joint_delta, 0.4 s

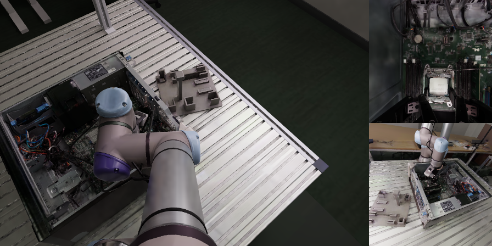R joints 55 -99 144 -134 -90 55, 332 -68 49, 0 1 -100, 100 0 0, 45. Camera -10 5 824, 38 -31 -87, -62 -79 1

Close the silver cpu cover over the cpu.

R497514507478500497500
